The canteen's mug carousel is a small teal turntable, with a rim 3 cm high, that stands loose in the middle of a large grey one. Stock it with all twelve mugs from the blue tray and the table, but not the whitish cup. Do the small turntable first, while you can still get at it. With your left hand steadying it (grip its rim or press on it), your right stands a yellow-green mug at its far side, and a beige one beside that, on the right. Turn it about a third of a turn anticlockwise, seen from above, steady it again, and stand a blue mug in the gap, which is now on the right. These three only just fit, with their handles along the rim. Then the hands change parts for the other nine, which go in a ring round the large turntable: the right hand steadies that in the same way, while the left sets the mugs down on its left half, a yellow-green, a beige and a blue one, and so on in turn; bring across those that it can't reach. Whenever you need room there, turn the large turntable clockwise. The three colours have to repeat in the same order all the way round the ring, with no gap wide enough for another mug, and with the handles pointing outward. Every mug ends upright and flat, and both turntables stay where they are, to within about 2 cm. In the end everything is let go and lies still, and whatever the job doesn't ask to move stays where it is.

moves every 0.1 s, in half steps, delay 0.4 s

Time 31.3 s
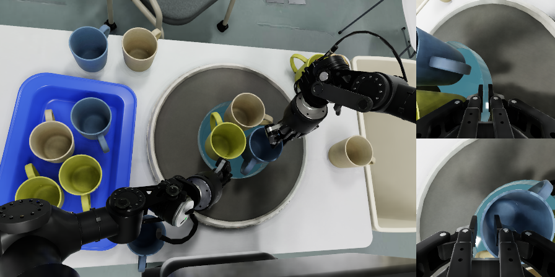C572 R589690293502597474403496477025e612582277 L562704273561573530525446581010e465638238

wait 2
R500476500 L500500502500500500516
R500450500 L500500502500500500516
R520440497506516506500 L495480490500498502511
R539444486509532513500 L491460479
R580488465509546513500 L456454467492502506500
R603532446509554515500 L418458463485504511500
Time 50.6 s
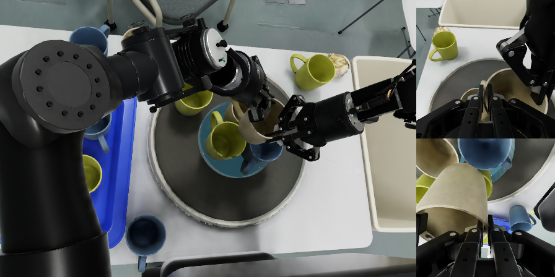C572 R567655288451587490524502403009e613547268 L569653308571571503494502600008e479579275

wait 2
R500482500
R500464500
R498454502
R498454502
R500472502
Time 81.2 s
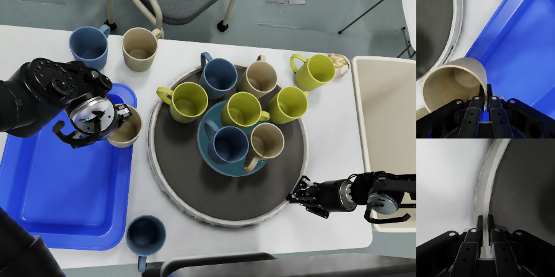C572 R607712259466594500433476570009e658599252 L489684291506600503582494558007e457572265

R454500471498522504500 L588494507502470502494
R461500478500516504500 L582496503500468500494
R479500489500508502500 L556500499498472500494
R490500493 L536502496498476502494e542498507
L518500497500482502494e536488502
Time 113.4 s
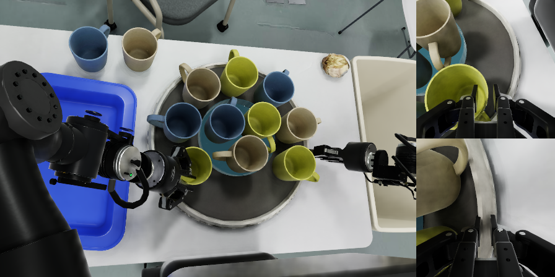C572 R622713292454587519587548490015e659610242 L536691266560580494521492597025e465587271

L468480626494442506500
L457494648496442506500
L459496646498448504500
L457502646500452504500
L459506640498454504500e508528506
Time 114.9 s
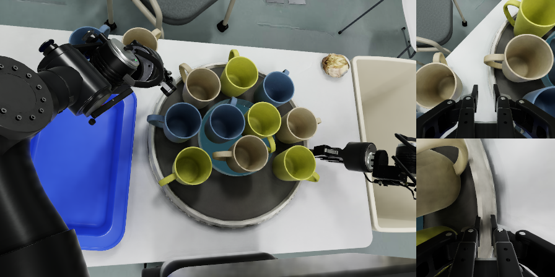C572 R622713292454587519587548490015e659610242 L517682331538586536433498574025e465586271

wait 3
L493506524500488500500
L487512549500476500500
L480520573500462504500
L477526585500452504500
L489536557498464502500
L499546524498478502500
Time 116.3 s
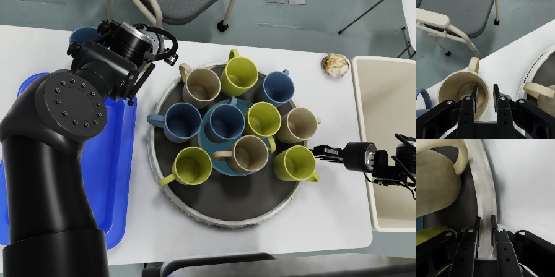C572 R622713292454587519587548490015e659610242 L512689350521586546411497546025e477599273

L500508496500500500474
L498500498500500500486
L498498500500500500493
L498500500500500502493
L498500500500500502493
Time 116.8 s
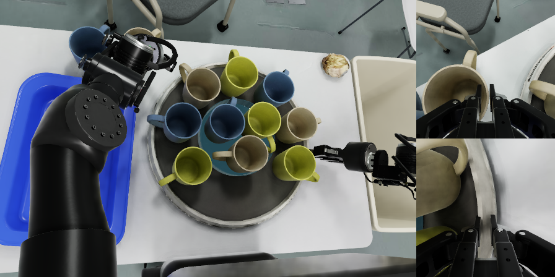C572 R622713292454587519587548490015e659610242 L512697349521586546411497545011e482606272

hold
hold
hold
R499500484500508500500 L500478500
R496500468500516500500 L500456500
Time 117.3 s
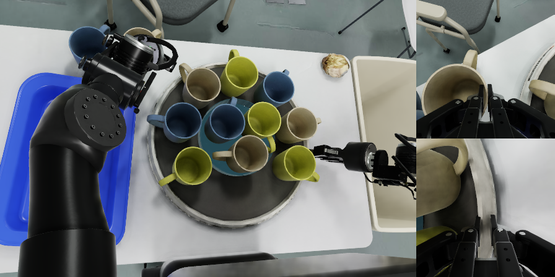C572 R622713292454587519587548490015e659610241 L512697349520587546411497545008e481605272

R493502447500522502500 L496428506502502498493
R492502439500528502500 L492416506502504498493
R486502433498530500500 L481442475502526498493
R482500433496530500500 L473472444502548496493
R478500435498530500500 L447494409498552498493
R476502438498530500500 L434492394498550498493
R473502442498528502500 L422494391498546498493
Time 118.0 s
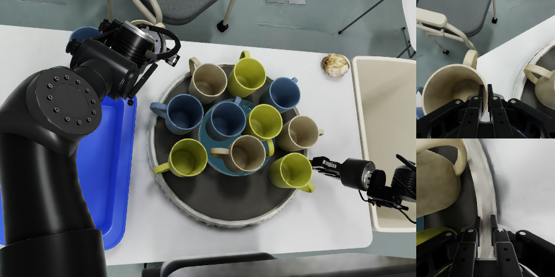C572 R620713283458586529583549474015e664608233 L513685347524586544414498551008e473595273

R471502444498528500500 L418492395500540498493e415474447
R467502446496528502500 L414494397502538500493e423478441
R463502446494528504500 L412498394500536500493
R459504449492526506500 L410500394500536500493
R455504451490524507500 L414496401502538500493
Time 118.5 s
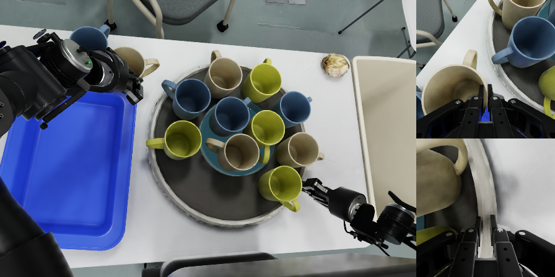C572 R614712269467586538573549452014e666609222 L500683322543586527447500585008e455584265

R453504455489524511500 L412498398502540502493
R453504457489522513500 L414498401502542500493
R450502461489520513500 L427498415502542500493
R448502463489520513500 L434502430502540502493
R458502471491518511500e474524458 L462500458502532500493e507494510
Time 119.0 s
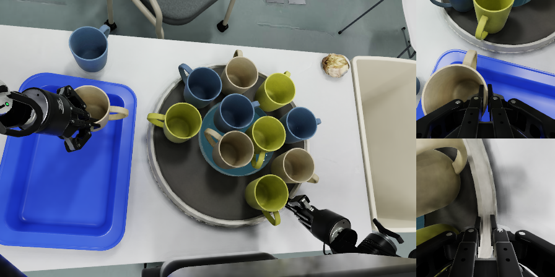C572 R603712257472587541556549433014e663615214 L479683294549586510482499598008e441579253

R465502478493516510500e476520459 L477502479500522502493e517494523
R483502487498510504500 L500496504502514500493
R494504494 L502498504
R504504498
R504504498
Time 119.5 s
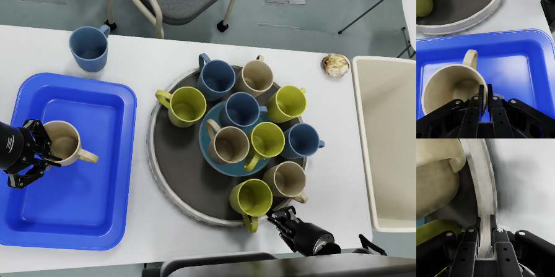C572 R591712249469587539537549421014e658621206 L464683275550586493516498599008e437578248

R504504498
R504502498
R504502498
R504502498
R502502498
R502502498
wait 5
L500524502502500502493
L502546502
L504556496
L502556494
L502542494
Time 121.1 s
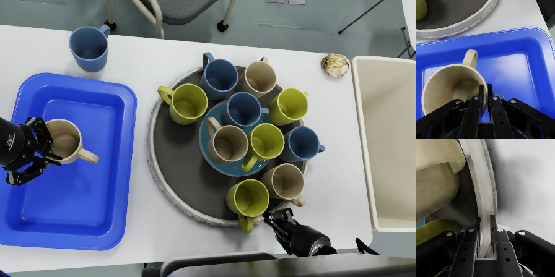C572 R589712249469586540534549420014e657622204 L464684276549587492520497598008e439578250

L502530496e515524517
L504514500500498500518e513510513
L504506500500500500519
L504500502500500498515
hold
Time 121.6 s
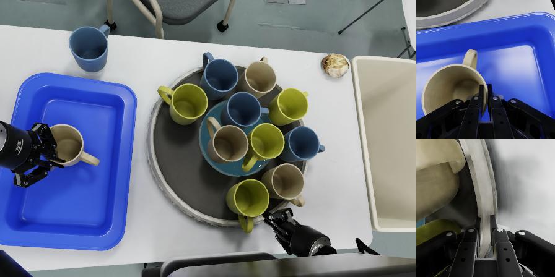C572 R589712249469586540534549420014e657622204 L464695276549587493520497598008e441587254

hold
hold
hold
L500478500
L500456500
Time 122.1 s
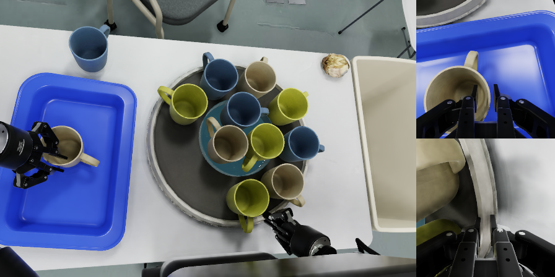C572 R589712249469586540534549420014e657622204 L464696276549587493520497598025e442587255

L498444506500488508500
L500442508499478514500
L511454513501462520500
L515470515500450526500
L521482511500448526500e511448491
L523490511500450528500e518462505
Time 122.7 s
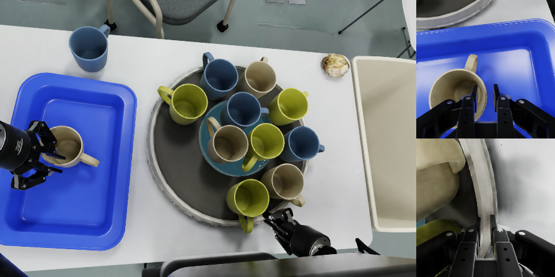C572 R589712249469586540534549420014e657622204 L465689275546589493515500599025e441580253

L521498509500458526500
L520506505501464520500
L510512499499472516500
L506514494497482512500
L502508496498492506500
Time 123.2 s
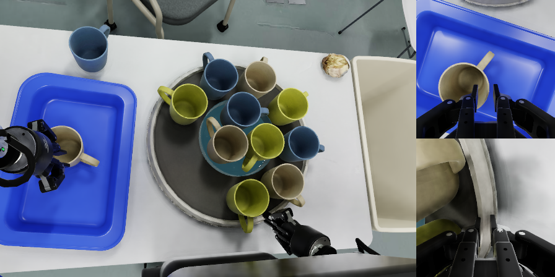C572 R589712249469586540534549420014e657622204 L468685277522597508470499595025e441567250

L502502496
hold
hold
hold
hold
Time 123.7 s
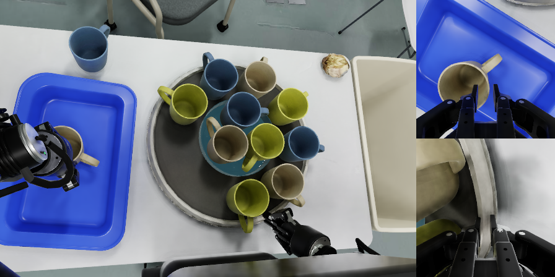C572 R589712249469586540534549420014e657622204 L469687278509599510453495588025e444568253

L498518498
L494534496
L494542496
L496542496
L500536498
L500528498
L500514500500500500475
L500504500500500500475
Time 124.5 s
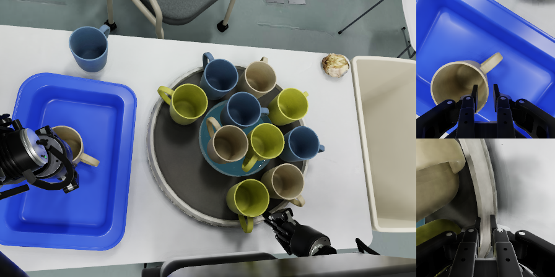C572 R589712249469586540534549420014e657622204 L469693277509599510453495588025e444572255

L500500502502500500486
L500498502502500500494
L500498500500500498494
L500498502500500500494
L498498504
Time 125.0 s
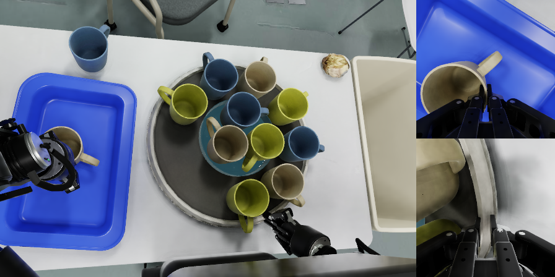C572 R589712249469586540534549420014e657622204 L469697277509599510453495588007e445576257

hold
hold
hold
hold
L500476500
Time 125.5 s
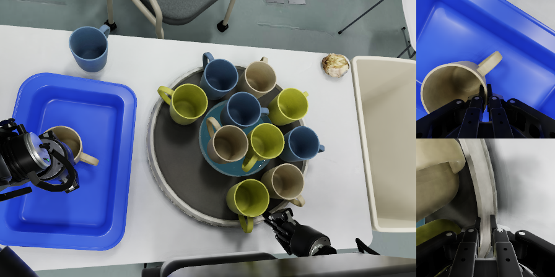C572 R589712249469586540534549420014e657622204 L469697277509599510453495588006e445575257

L500452500
L500434506502504498494
L502426508502510498494
L509454513502532500494
L517484515504554500494
L527500510500564502494
L537500512498566502494
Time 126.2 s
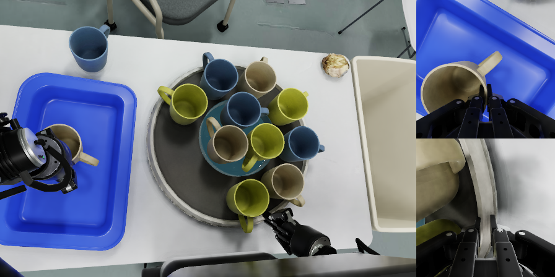C572 R589712249469586540534549420014e657622204 L469688276510599508456497590006e444569254

L547500517500568500494
L551500517500568500494e540504534
L557500515500568500494
L557502513498566500494
L561502514498566500494
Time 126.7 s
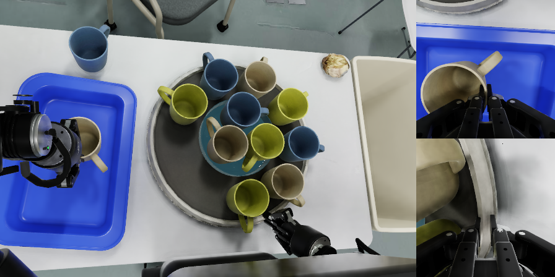C572 R589712249469586540534549420014e657622204 L476684278513599503505496600006e450564257

L563502518500566500494
L565502516500568500494
L565502516500568500494
L565502516500568500494
L563502516500566500494
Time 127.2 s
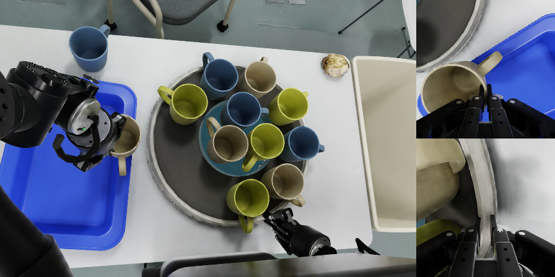C572 R589712249469586540534549420014e657622204 L491683282514599495561496579006e463565266

L561500518500566500494e573514516
L559500518500568500494e569516512
L555500519500568498494
L551500521502566498494
L539502518502560500494
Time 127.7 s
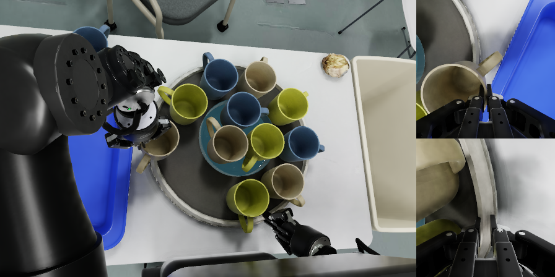C572 R589712249469586540534549420014e657622204 L507683286509599487595495530006e479568272

L531500516502554500494
L517502511502538500494e498526506
L511502509500526500494e486524505
L500504504500510500494
hold
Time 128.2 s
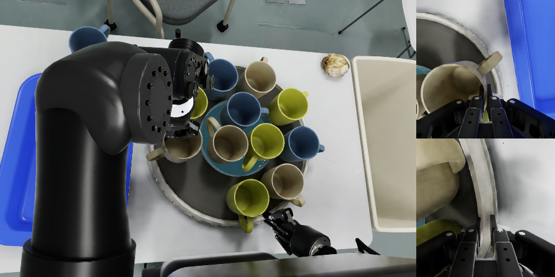C572 R589712249469586540534549420014e657622204 L518682291501599486596495471006e491572274

hold
hold
hold
L500518500502500500494
L500538500504500502494
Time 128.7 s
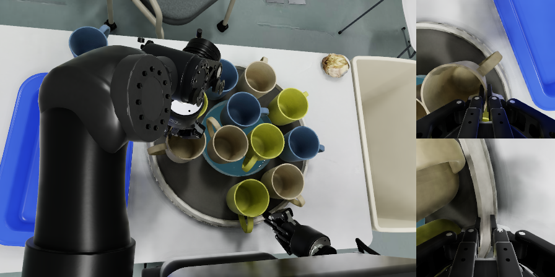C572 R589712249469586540534549420014e657622204 L520682293498599487590495456006e491576275

L500546498
L500544496
L500534496e490540503
L500526496e486534501
L496516498500498500520
L498506500500500500520
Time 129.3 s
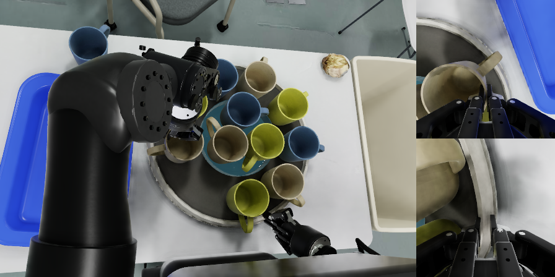C572 R589712249469586540534549420014e657622204 L520690293498599489590497457006e492581275

L500500500500500500516
hold
hold
hold
L500476500
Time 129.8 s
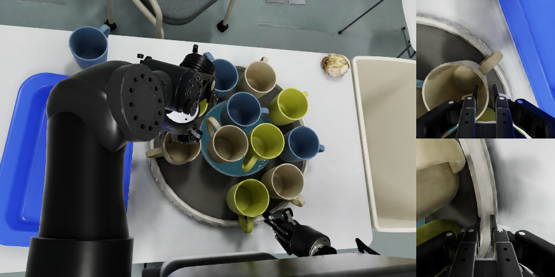C572 R589712249469586540534549420014e657622204 L520693293498599489590497456024e491585276

L500452500
L500448508502484496500
L497458512504468494500
L491474517504450492500
L487486519503438490500
L478492525503434488500
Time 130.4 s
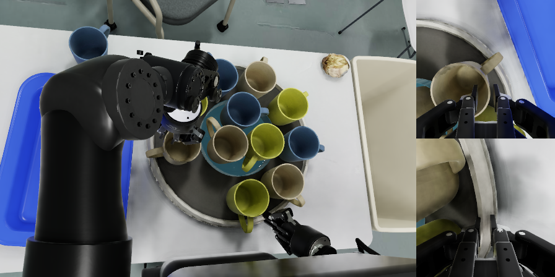C572 R589712249469586540534549420014e657622204 L521688292499599488591496459025e489582275

L478494529503434488500
L474496532501434490500e474484492
L474498534501434490500e480484493
L477494545505436488500
L473496542503436488500
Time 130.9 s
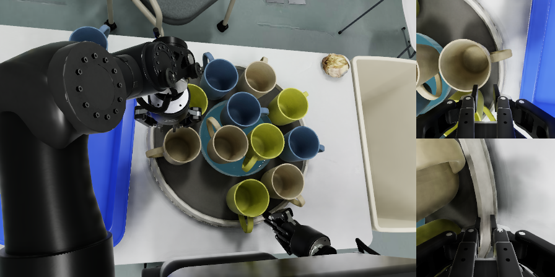C572 R589712249469586540534549420014e657622204 L519683297513599494599488507025e480576274

L467502542501434488500
L469502544501434486500
L465504546501434486500e474508492
L463504548503434488500e478508493
L465504550503436488500
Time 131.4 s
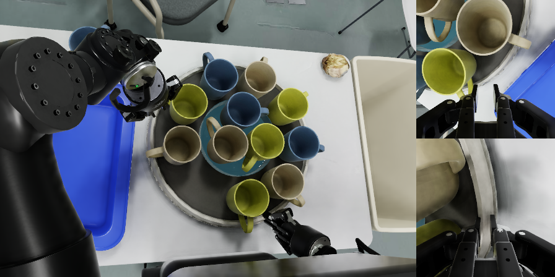C572 R589712249469586540534549420014e657622204 L513682307523597507576478561025e472575272

L467506548501434486500
L461508550501434486500
L463508548501434486500
L461508548501434486500
L463508546501436486500
